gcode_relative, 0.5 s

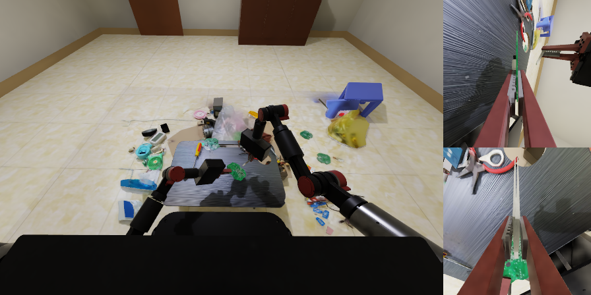R 546 -151 110, 0 -1 -100, -75 -66 0, 8. L 475 -34 99, 33 -80 -50, 19 -46 87, 2. Base. Camera 109 0 766, 61 0 -79, 0 -100 0

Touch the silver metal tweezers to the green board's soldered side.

T1 G91 G1 X-12.2 Y22.1 Z-12.2 A0.5 B0.2 C-1.9 S2.0
T2 G91 G1 X-10.8 Y-3.8 Z-1.6 A0.1 B0.3 C-0.1 S0.0
